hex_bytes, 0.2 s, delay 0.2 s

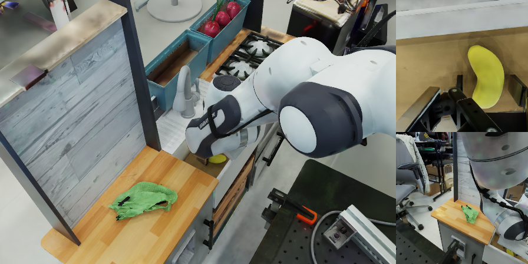R 40 931 649, -8 99 6, -61 0 -79, 55. Camera 976, 0 78 63, 100 0 0

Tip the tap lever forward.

7C37F75E8800800800595
